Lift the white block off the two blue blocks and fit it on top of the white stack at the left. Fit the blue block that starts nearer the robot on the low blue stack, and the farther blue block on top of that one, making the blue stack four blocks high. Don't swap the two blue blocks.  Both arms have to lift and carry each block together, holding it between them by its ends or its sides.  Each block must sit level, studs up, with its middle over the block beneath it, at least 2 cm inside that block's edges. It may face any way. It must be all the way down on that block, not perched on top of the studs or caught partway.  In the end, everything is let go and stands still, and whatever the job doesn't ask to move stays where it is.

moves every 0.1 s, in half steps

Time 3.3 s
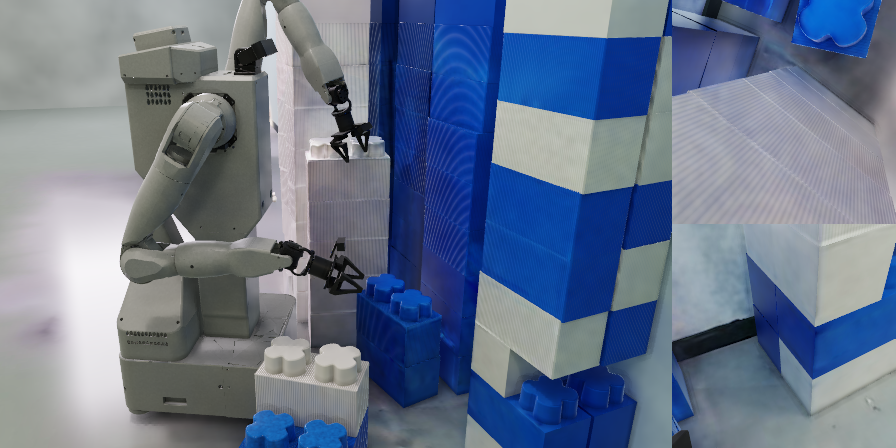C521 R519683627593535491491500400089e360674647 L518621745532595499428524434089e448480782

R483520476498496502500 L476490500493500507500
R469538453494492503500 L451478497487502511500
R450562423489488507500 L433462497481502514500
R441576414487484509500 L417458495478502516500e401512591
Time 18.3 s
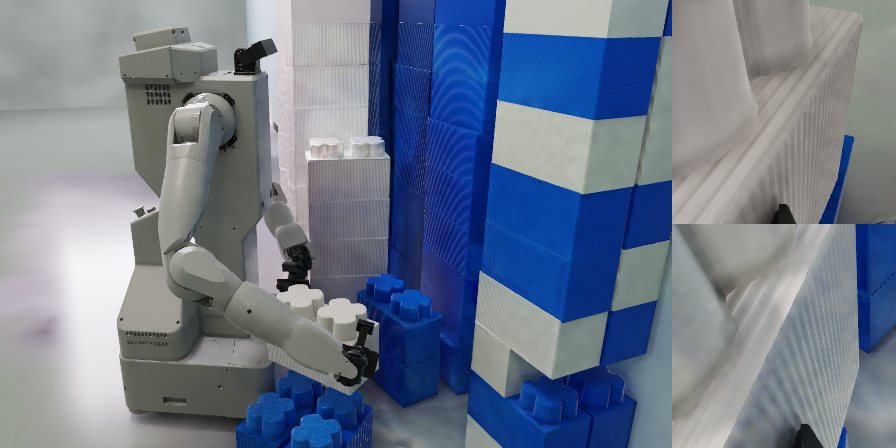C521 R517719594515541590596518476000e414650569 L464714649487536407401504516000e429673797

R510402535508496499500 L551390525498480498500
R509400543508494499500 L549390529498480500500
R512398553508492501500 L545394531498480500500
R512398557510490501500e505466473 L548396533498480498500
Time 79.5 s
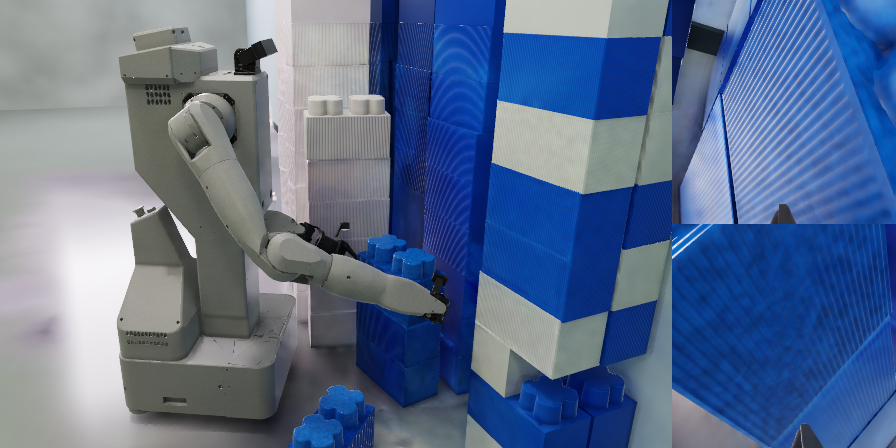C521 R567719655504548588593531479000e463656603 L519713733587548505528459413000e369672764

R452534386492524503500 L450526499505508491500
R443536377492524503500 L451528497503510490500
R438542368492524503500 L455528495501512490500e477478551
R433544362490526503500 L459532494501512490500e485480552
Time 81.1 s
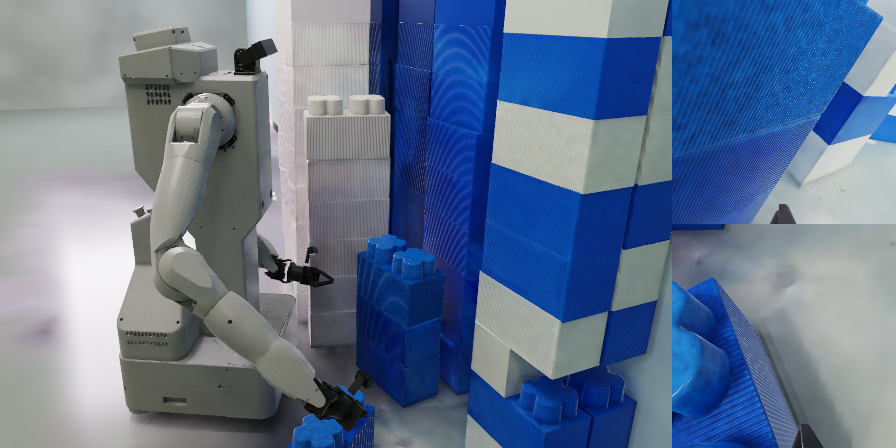C521 R515750568545568557565519426000e407651569 L498724715592502461466454418000e367666785

R415566382482520502500e468506505 L493524507508510479500
R417578396480520502500 L495526511510510481500
R417590414482520504500 L497524508512510479500
R424600446484518504500 L497520510514510480500
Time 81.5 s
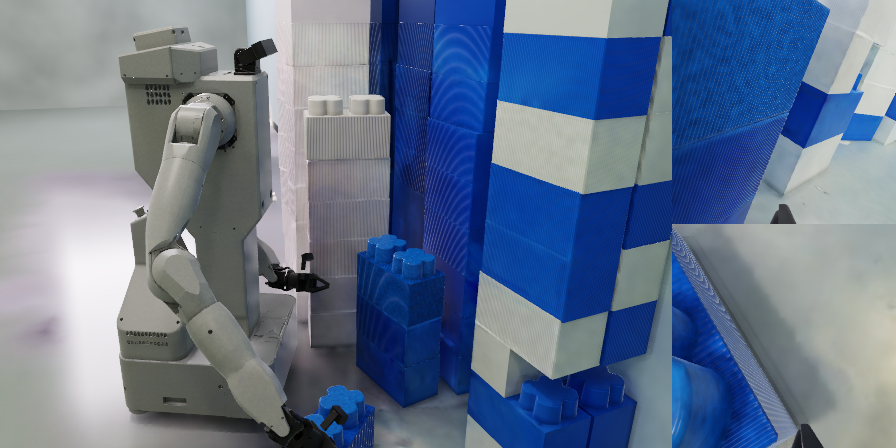C521 R497766546552576540553509415000e403653571 L494728712586489450449466421000e372669785

R436602464486518503500 L499520510514508482500e511510487
R454588485488514503500 L499516512510506485500e502508480
R476572498490512501500 L506514516507500489500
R496548498492510497500 L503514510507500493500
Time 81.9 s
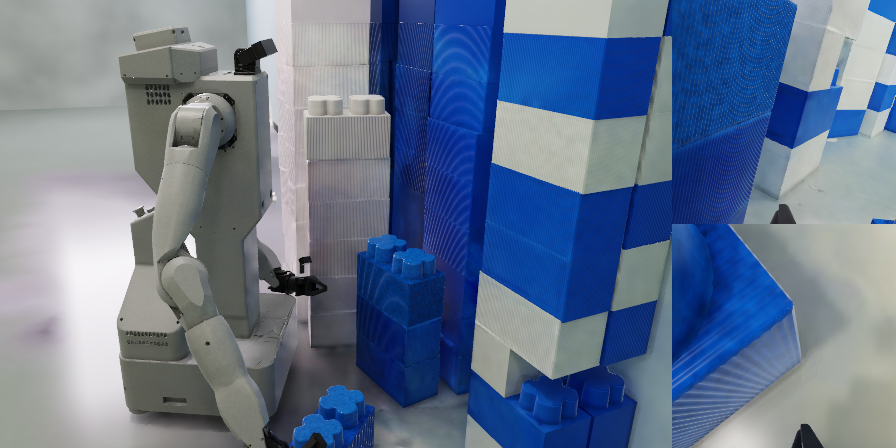C521 R485785545552580531545505411000e405660579 L492729712580484443440476423000e374670783

R500538500494508499500 L505512512508500495500
R503518494496506498500 L510508515506496497500e494502484
R507502487 L510506517e492502485
R506494483 L510506517500494500500
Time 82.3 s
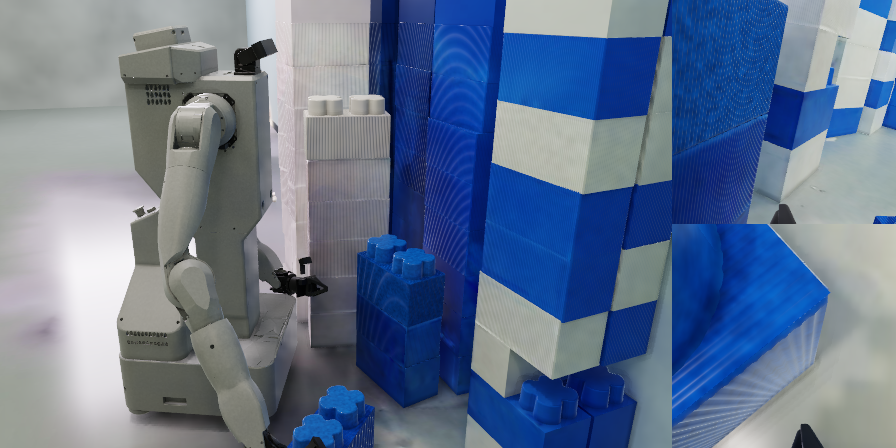C521 R485790548552580529543505410000e408663583 L493729711579482441439480424000e374671781

R508492481 L503508514
R506492479 L506508517502494502500
R506492479 L506504516
R504492483 L503502508
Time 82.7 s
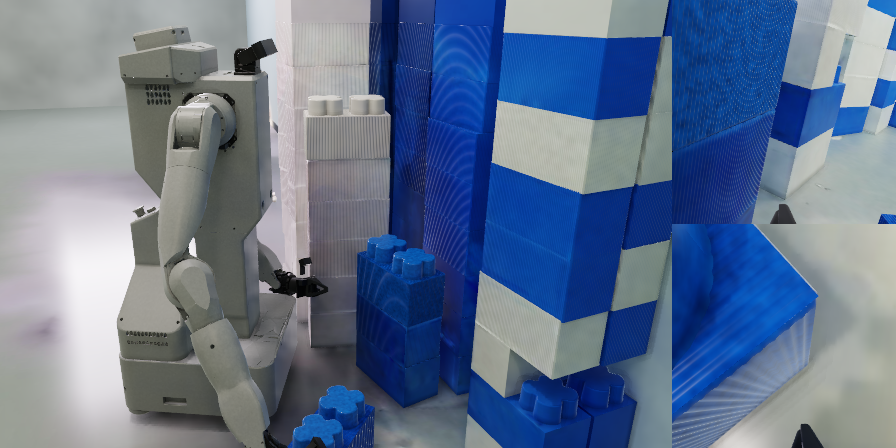C521 R485789547553580528543504410000e408663583 L493731713580483443440480422000e374671781

R501496490
R502498496
hold
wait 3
R505508514 L501506494512502497500
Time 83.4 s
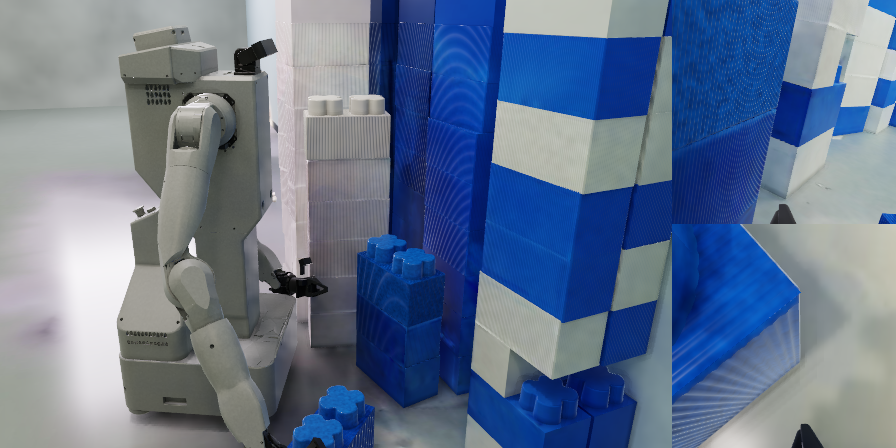C521 R486789546553580527543503410000e408663583 L493731712580484442440481422000e373671781

R511514527504500498500 L501514488521504494500
R516518539506498497500 L500522482528506495500
R521520550508498497500 L502526476530506495500
R524514558508496497500 L501528474530506495500e497506474
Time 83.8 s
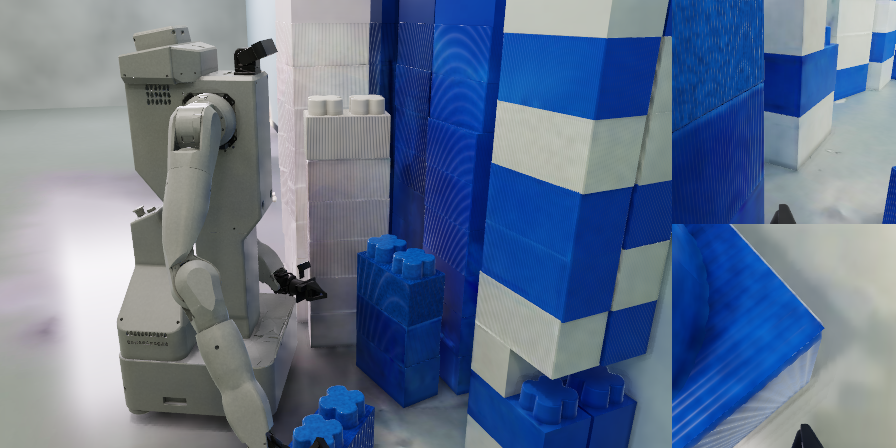C521 R488791549555579528542504409000e411665585 L492735709577491437436498423000e373671779

R524508560508494495500 L506528477528504497500
R520504560506492495500 L506526479524502500500
R521502568506492497500 L504522481522504500500
R524504578506492497500 L509522485520504502500
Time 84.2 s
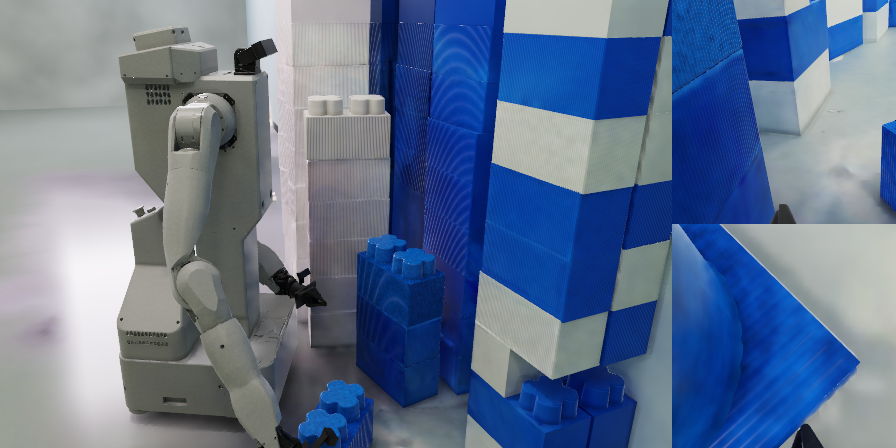C521 R495790560557575533546504411000e411666588 L492741704574504433433514427000e373672775

R518508579506492497500 L511524487520504502500
R514510581506490497500 L510524485518504502500
R517508583506490497500 L510524483518504502500
R521506584506490497500 L510526483519504504500e519506506
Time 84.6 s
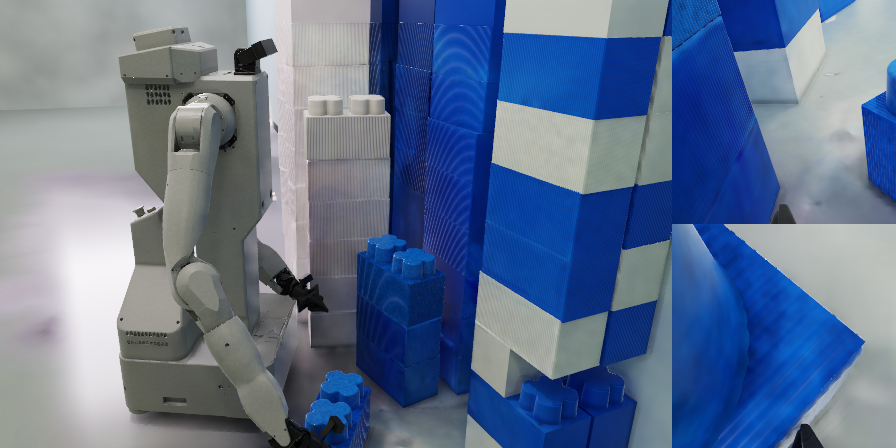C521 R500791573558572538551505414000e410668590 L493747702572515432431523432000e375673775

R521506584506488497500 L510526483519504504500e519506508
R521508584504488498500 L510526483519506504500
R523506584504490498500 L515530492519504506500
R527502584506490497500 L515532490519506508500
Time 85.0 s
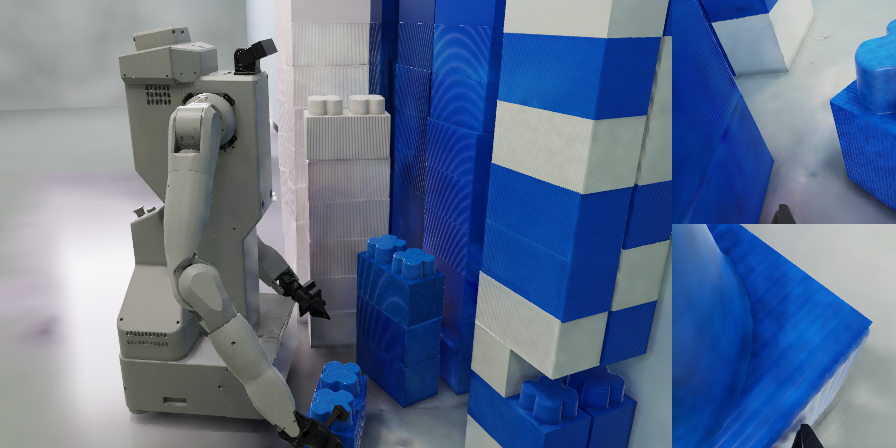C521 R503792585556571542555505417000e410669593 L494751699570525433428528436000e377674775

R527502584506488497500 L512532485519508508500
R528502578506488495500 L512532485517508510500
R528500576506488495500 L513536489517506512500
R523500570504490496500 L513532489515504510500
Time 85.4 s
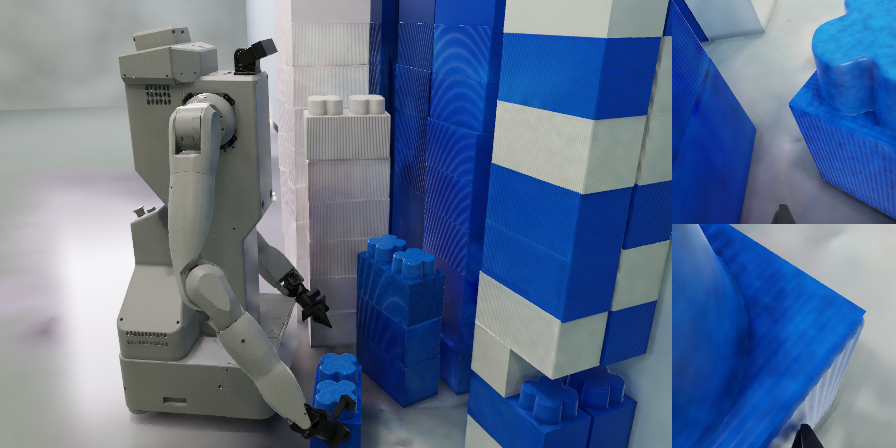C521 R509792599555568548561506421000e413671597 L496760696563540434422531445000e382676774

R519502562504490498500 L513526489515506509500e531508505
R513502545504492498500 L511524489513506509500e529508507
R509500529502492498500 L511524489511506509500
R504500518 L512516503507502505500
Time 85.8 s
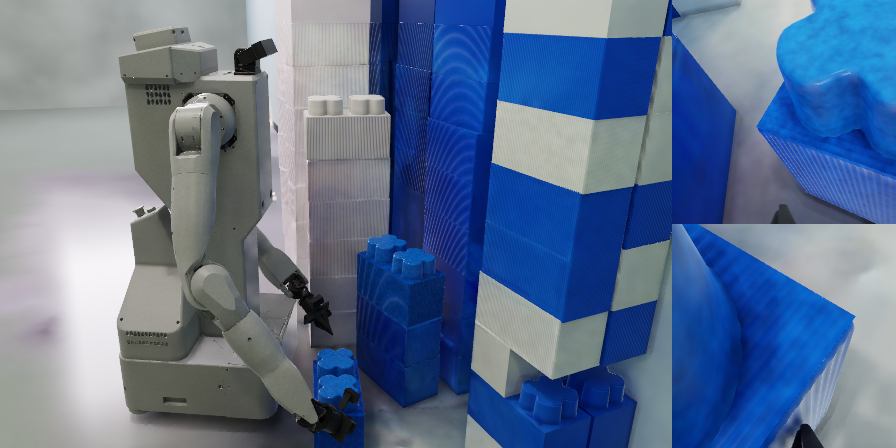C521 R512792606555567551565505424000e415672599 L497764693558549435419530450000e386677774

R497500508 L506506501
R495502509
R495502507e497504510
R497502506
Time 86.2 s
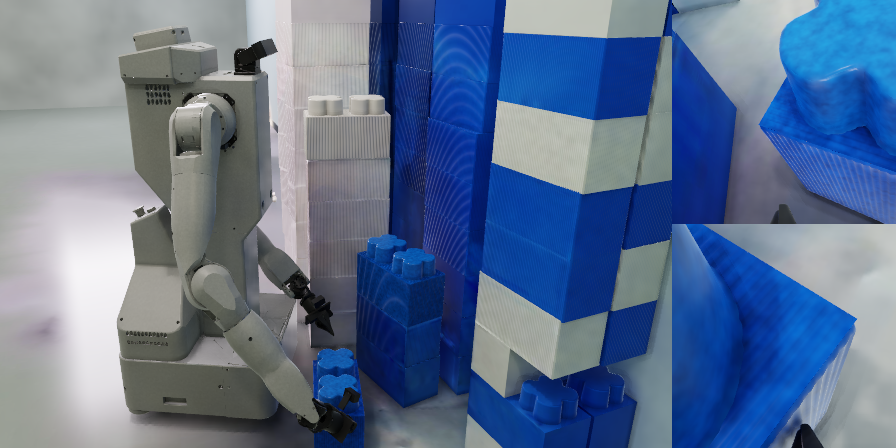C521 R513791606554567552566505425000e416673599 L498765694557550435418530451000e387678774

R499502508
R494504505
hold
hold
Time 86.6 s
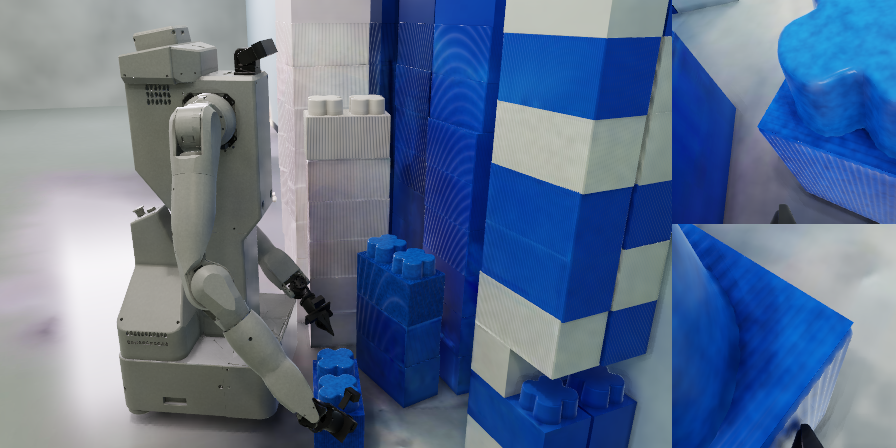C521 R513792606554567552566505425000e416673600 L498765694557550435418530451000e387678774

hold
hold
hold
hold
R492498481500496496500 L501520494503502508500
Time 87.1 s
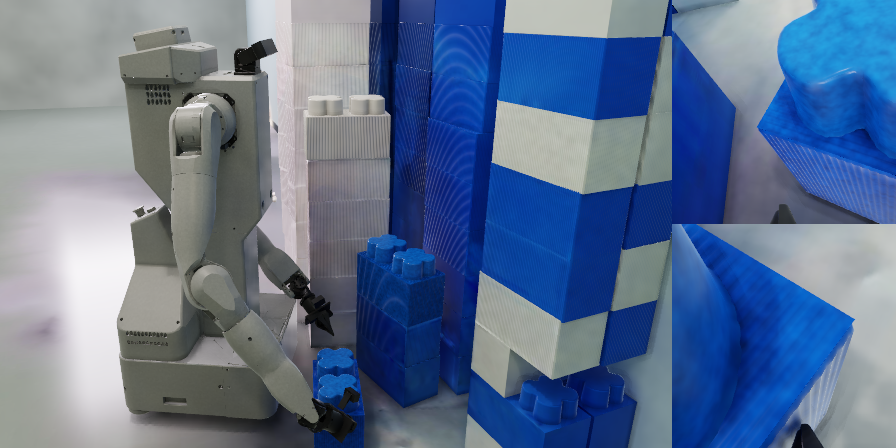C521 R512792606554566552566505425000e415673600 L498765694557550435418530451000e387678774

R484494461499492494500 L503540486505506514500
R475494454497488492500 L508562477506508521500
R475492456497486490500 L511568469505508526500
R472494467499484490500 L511568469505508526500
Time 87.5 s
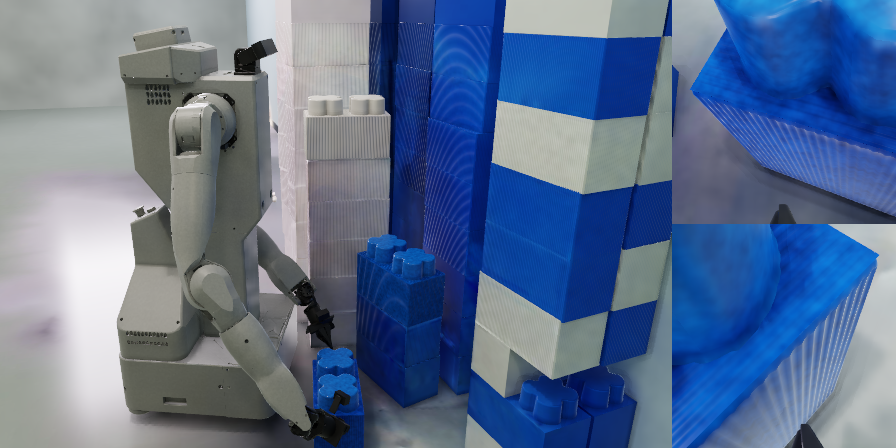C521 R507791603552563558572503431000e415672599 L497777691545561435412519457000e395680770

R476496480499484490500 L509566471504506524500e572516474
R485496495501486490500 L505560473502506520500e566512475
R488496501501488492500 L503554476502506518500
R501494508501492494500 L513526474499500508500
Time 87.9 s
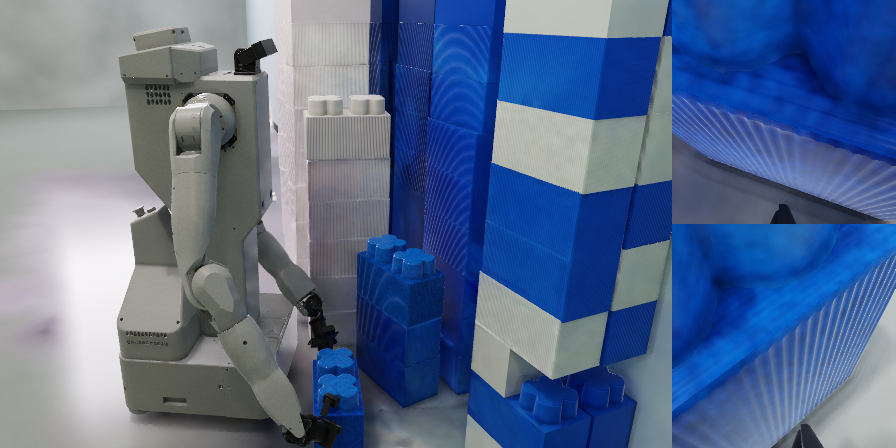C521 R501791602549560564580499440000e416672598 L496791686531569435408505462000e407683764

R506496516502496496500 L510502459494498501500
R508498519 L506490461494498497500
R508498517 L501488470
R506498516 L500490478
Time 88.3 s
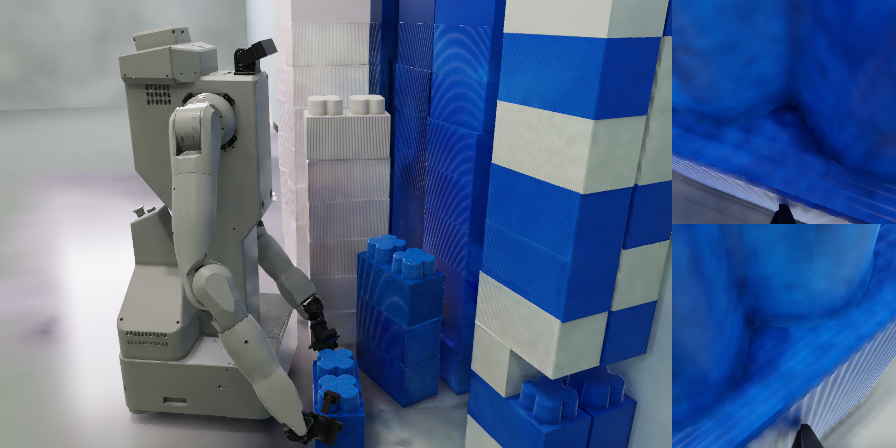C521 R502791605549558565581498441000e416672599 L497791681531568434408504461000e409683760

R502500516 L498490478
R496502521 L498492478
R497502524 L497490474
R495502525 L497488472
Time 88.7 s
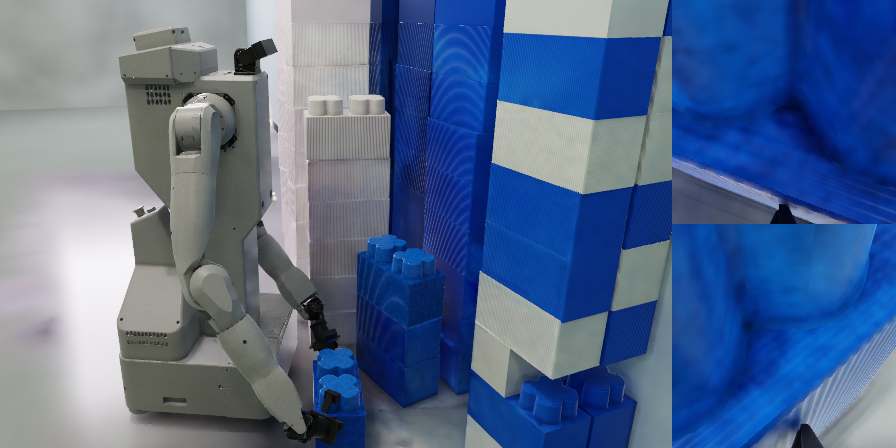C521 R502791605551559563579497439000e415672599 L497791681532569435408505460000e409683760

R495502525 L497488472e504500500
R495502525 L497488472e504500500
R495502525 L493488473
R495502525502494502500 L493488473
